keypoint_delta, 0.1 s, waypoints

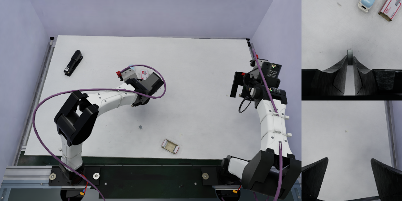R 397 771 477, 13 73 67, 98 0 -18, 94. L -58 880 513, -27 75 61, 85 -11 51, 12. Camera 948, 1 87 49, 100 -1 0

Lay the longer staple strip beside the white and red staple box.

R500500498501499503500499502 L527491564522499505530497519
